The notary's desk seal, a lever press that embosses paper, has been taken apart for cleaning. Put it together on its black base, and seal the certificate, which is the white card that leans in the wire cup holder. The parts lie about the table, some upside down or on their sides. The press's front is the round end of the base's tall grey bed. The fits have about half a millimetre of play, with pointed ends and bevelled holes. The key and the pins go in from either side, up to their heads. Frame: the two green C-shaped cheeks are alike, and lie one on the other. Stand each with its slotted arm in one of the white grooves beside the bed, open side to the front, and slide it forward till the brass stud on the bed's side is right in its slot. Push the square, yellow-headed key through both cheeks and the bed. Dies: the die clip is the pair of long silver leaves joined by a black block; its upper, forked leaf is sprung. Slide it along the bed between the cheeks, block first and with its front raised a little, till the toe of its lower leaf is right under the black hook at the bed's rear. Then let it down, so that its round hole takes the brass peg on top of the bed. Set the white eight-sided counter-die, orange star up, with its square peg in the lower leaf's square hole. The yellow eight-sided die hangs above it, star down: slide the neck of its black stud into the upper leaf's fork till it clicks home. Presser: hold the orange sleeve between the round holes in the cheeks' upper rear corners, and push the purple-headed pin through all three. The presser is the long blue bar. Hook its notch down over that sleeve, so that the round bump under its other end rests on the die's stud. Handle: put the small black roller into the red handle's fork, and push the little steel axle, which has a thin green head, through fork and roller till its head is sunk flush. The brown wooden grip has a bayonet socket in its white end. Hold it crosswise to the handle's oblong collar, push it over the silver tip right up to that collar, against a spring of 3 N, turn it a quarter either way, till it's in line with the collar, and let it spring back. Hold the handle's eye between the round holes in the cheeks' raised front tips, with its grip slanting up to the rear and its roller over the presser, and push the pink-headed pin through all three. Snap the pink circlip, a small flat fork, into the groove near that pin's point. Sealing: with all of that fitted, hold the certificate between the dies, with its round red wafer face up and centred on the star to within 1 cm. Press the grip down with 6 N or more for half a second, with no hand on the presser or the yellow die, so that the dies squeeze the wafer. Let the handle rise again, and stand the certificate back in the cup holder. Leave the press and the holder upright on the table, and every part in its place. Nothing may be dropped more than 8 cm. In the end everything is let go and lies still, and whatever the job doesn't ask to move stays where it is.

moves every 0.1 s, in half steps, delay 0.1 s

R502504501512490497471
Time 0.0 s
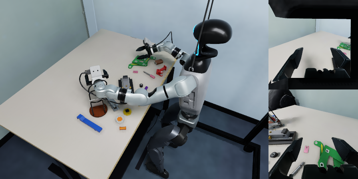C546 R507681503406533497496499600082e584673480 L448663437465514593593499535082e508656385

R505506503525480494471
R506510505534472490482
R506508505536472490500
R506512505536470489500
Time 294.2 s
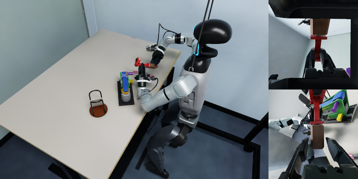C546 R531674468455533417456573552048e588644492 L511666462501435576454567558014e518671390

R524478538501496503488
R540470528513486506492
R555462515524476509500
R564456501530466512500
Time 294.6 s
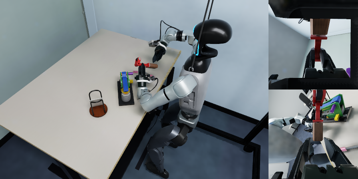C546 R536670474457535417453569554037e591641491 L511666462501435576454567558014e518671390

R563456493530462512500
R556462494531462515500 L494490490494500484490
R552468494532464513500 L485478480489500468490
R540478495532464513500 L479468470485500457490
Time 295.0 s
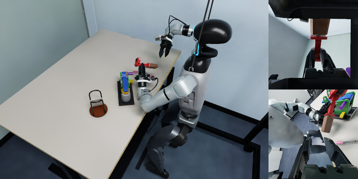C546 R546662475469548418437555556037e597634490 L510666461499437578457571556014e518671387

R536492495531464510500 L480464473487500454490
R533512496527464504500 L482466474487500454490
R532524498525466499500 L482470472487500454490
R531530499524466496500 L482474472487500454490
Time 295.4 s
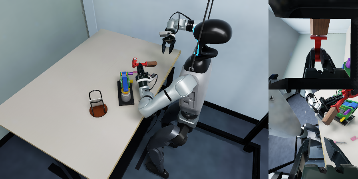C546 R550656474477563425420532551037e600627487 L506662456482448584477585548014e515665377

R530532501527468495500 L482476472487500454490
R526532501528468498500 L482478472487500454490
R519528502530466501500 L481480471487500454490
R512520503532466507500 L482482472487502454490
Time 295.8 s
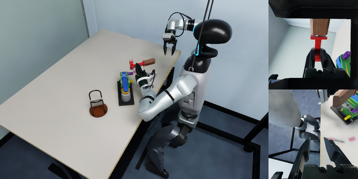C546 R554659474488573433412523541037e601624486 L501659450469464588501592539014e514659368

R507516503535464510500 L482484472487502454490
R505514503536464513500 L483484470487502454490
R505514504536464513500 L485486471487500454490
R503514504535464510500 L485486471487500454490
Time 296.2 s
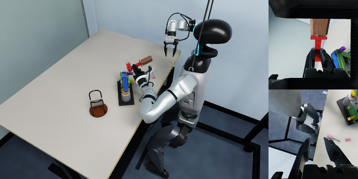C546 R555662474495584446404511526037e602625486 L497658445461482590526592530014e515650360

R501516503535464510500 L484486473487500454490
R500516504535466510500 L482486472486502456490
R500518504536466513500 L482486472487502454490
R497518505536466513500 L482486472487500454490
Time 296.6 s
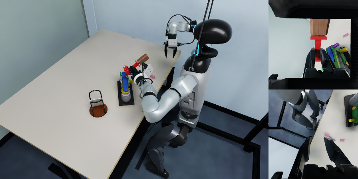C546 R556665474496593462400500509037e603625486 L494658439458503591550584520014e519640355

R497520505537464511500 L481486471487500454490
R497520505537464511500 L479486470488500455490
R497520505535464510500 L477486469488498456490
R496524505535464510500 L475486468488498456490
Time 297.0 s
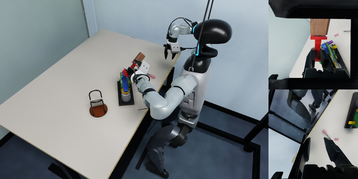C546 R556668475494598480401491489037e604626486 L492657434463523590571569512014e523630351

R491526505535466510500 L475488468486498456490
R488530506535466510500 L474490466486496456490
R487532505535466510500 L472492465486496456490
R482538505536464508500 L472494462484494455490
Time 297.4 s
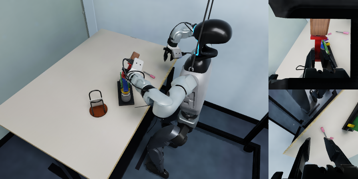C546 R554671475488599495405487472037e604626486 L490657430470538588586551506014e526627351

R480542504536464508500 L469496463484494455490
R471552506536466508500 L472500462483494456490
R463560504535466510500 L472504460485494457490
R452566504534468512500e407486513 L472504460485494457490
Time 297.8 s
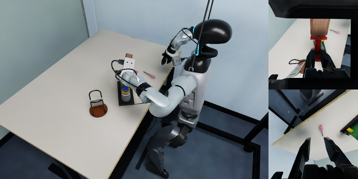C546 R550680475480597514415490449037e598625487 L487658424484556582597524502014e523628352

R450562503532470513500e404500512 L473504463487494463490
R461548503524478509500 L475502468489494472490
R469540505518484509500 L481500475493494486490
R469530505518484509500 L488496488498496495490
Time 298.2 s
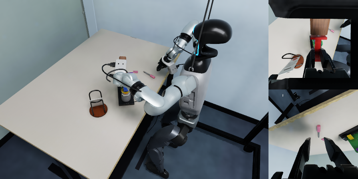C546 R543690475472593525424494435037e584625489 L485660419496564577600504502014e519630355

R474530503516486508500 L492494494
R479526503513488506500e470530503 L493492497
R483520503510490502500e483528503 L493490497
R484516501508490502500 L493490497
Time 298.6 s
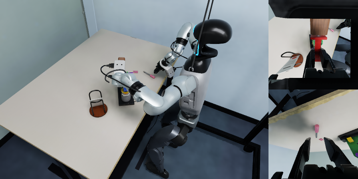C546 R539695476466589530429496430037e577629489 L484660418497565576600502503014e518631356

R485512499508490502500 L495492497
R492516498504494500500 L496494498
R494516499504494500500 L496496498
R494518499503494499500
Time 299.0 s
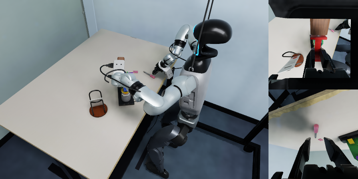C546 R537697477465588531430498428037e575632490 L484659418496564576600502504014e518631356

R496514498
R501510498
R502506496
R504506495
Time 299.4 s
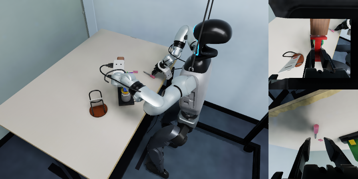C546 R536699477464588532431498428037e574633490 L483659418496564576600502504014e518630356

R504506495
R504506495
R504504495
R502502496
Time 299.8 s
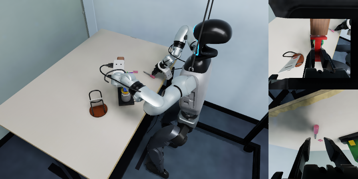C546 R536699477464588532431498427037e574633489 L483659418496564576600502504014e518630356

hold
hold
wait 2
R496516505
R491528509
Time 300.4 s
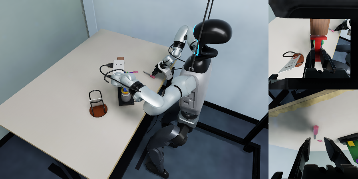C546 R537699477464588531432499426037e574633489 L483659418496564576600502504014e518630356

R490532513
R487524514
R488520512
R490516511501504503500
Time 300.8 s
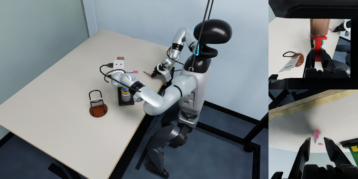C546 R536705478465588531433499426037e572636489 L483659418496564576600502504014e518630356

R493508510
R492508507
R492510507
R493508506
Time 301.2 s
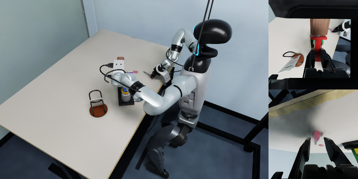C546 R535707479465588532432499427037e571638489 L483659418496564576600502504014e518630356

R495508506
R493508506
R495506506
R496502505e505508503
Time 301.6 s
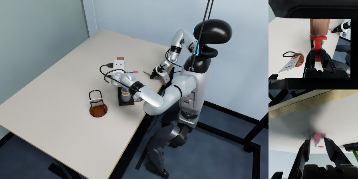C546 R534709479465588532432499427037e570639489 L483659418496564576600502504014e518630356

R496500503499502502464
R496498503501500503464
R498498504500500500477
R498498504500500500485
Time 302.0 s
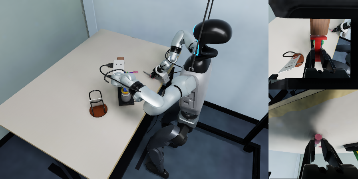C546 R534709479464588531432499427016e571640489 L483659418496564576600502504014e518630356

R498498504500500500485
R498498504502502501485
hold
hold
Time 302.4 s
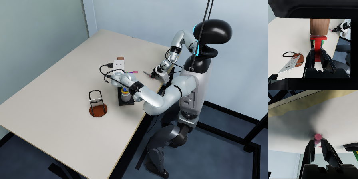C546 R534709479464588531432499426016e571640489 L483659418496564576600502504014e518630356

hold
hold
R498488499 L505502527507496503490
R501478498 L511504552516490508490
R500464491496496500490 L519504577524488509490
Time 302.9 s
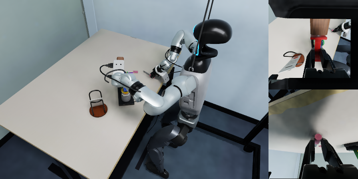C546 R533708480464587532432499427016e571639489 L483660419493563577600504506014e518631356

R501458485493492501490 L523502586530488512490
R500472487494494499490 L516496563523492509490
R497476465486484502490 L515496552518494509490
R489474448477476507490 L511496552516494508490
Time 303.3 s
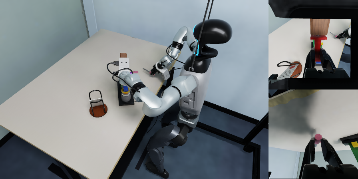C546 R533702479462588529434496425016e574634490 L486661431484552584599508514014e517634356

R484464435471468510490 L512510541513496506490
R486466431470466508490 L509518524509498504490
R487466430470466508490 L503514508
R487466430470466508490 L503506508
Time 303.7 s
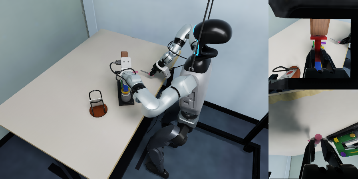C546 R530696470454588508447480417016e578631490 L487663436480546586598510518014e516637358

R487464430469466510490 L504498506
R486464431469466510490 L505500504
R487462434469466510490 L503498504
R484462435469468510490 L503498504
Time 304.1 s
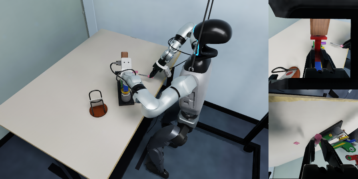C546 R528691459450585482467462414016e579628490 L487664437479546587598510518014e516637358

R484460435469468510490
R484460435469468510490
R484458435471468510490
R485460439471470510490
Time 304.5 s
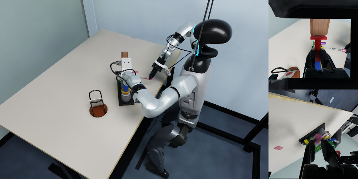C546 R525685449451577459485446417016e578627489 L487664437480546587598510518014e516637358

R488470456479478508490
R489474464481482507490
R491478467484486506490
R491478467484486506490
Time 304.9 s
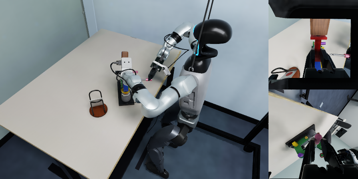C546 R523681442454569443499436423016e575627488 L487664437480545587598511517014e516637358

R492480474487488505490
R494482480489490504490
R490488484492494503490
R486490487495496502490
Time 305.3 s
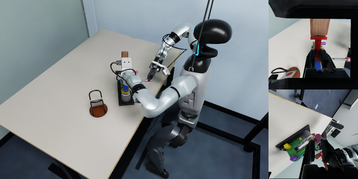C546 R522678438457564436505431428016e573627488 L487664437480545587598511517014e516637358

R483490490495496502490
R482490491495498502490
R486490493
R489492495
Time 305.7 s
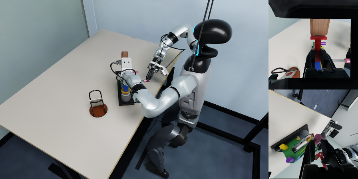C546 R520678437458563434507430429016e570627487 L487664437480545587598511517014e516637358

R495492497
R495492496
R497492496
R497492496
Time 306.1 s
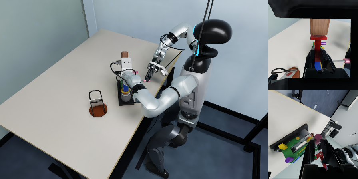C546 R519678436458562434507430429016e570627487 L487664437480545587598511517014e516637358

R497494496
R499496497
hold
hold
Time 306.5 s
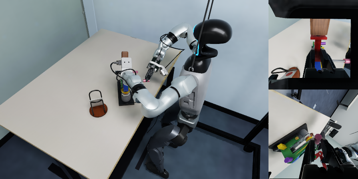C546 R519677436458562434507429430016e570627487 L487664437480545587598511517014e516637358

hold
L501504498
L501508498
L501512498
L499516497
L499518497
L501518498
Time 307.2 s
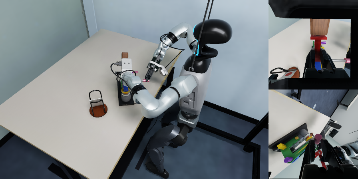C546 R519677436457561434507429430016e570627487 L487665437480545587598511517014e516638358

L503514499
L503510499
L504510500
L504510500
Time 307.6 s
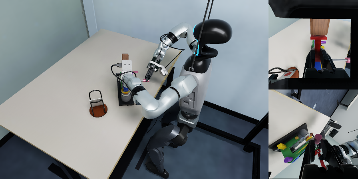C546 R519677436457561434507429430016e570627487 L487667437479545587598511517014e516639357

L503510499501500494490
L501512498502500490490
L498512499502500486490
L496512498501500485490
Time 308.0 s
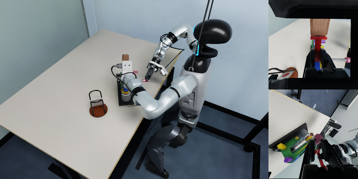C546 R519677436457561434507429430016e570627487 L488668437481545587598509517014e516639358

L498514499501500489490
L499518497499500493490
L501514498
L501514498
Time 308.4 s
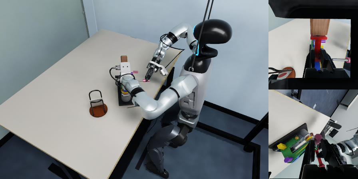C546 R519677436457561434507429430016e570627487 L487670437483545587598503518014e515641358

L501518498
L501516498
L501510498
L501504498
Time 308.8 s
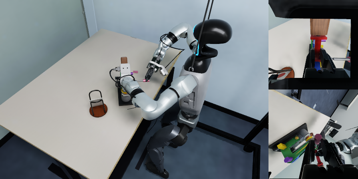C546 R519677436457561434507429430016e570627487 L487672437483545587598503517014e515642358

L501504498
L501504498
L501504498
hold
hold
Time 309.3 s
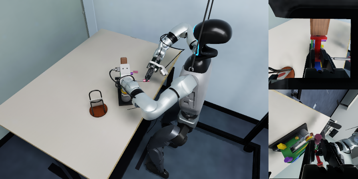C546 R519677436457561434507429430016e570627487 L487673437483546587598503518014e515642358

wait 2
R496500500499498497490
R493500501 L500502500
R491500500
R491500500
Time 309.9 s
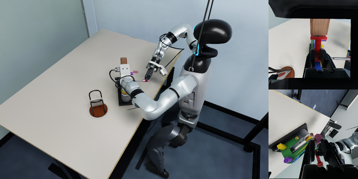C546 R518677436458562433507429430016e569627486 L487673437483546587598503518014e515642358

R490500498
R490498498
R488498497
R488498497
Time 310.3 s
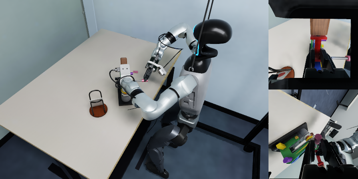C546 R517677436459562433507429430016e568627486 L487673437483546587598503518014e515642358

R486500496
R486498496
R486498496
R486498498
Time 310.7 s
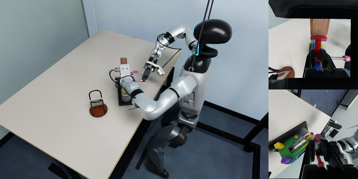C546 R514677436459562433507429430016e566627485 L487673437483546587598503518014e515642358

R484498497
R482498496
R482498496
R488498497
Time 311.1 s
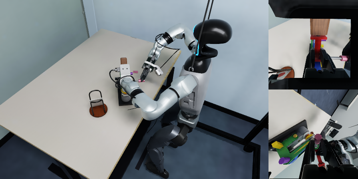C546 R512677436459562433507429430016e564628484 L487673437483546587598503518014e515642358

R488498497
R482498496
R478496496
R482496496
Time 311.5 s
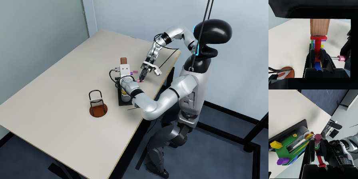C546 R510677436460562433507429430016e562628483 L487673437483546587598503518014e515642358

R500500500500500500490 L500500500
R500500500
hold
hold
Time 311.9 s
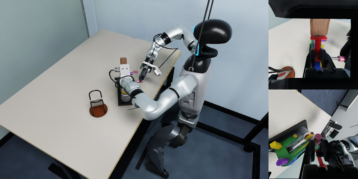C546 R510678435461563433506429430016e562628483 L487673437483546587598503518014e515642358

hold
R503500499
R504500500
R504500500
hold
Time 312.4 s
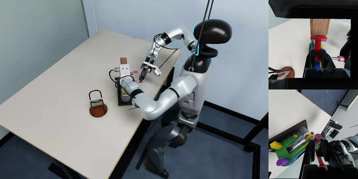C546 R510678435460563433506429430016e562628483 L487673437483546587598502517014e515642358

hold
hold
L498502499
hold
hold
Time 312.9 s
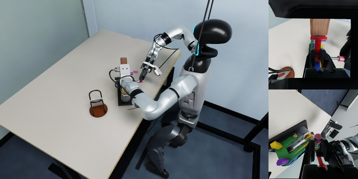C546 R510678435460563433506429430016e562628483 L487673437484546587598502517014e515642358

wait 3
R503496499500498496490
R504494497500496491490
R500494496487496490490
R495494496473498492490
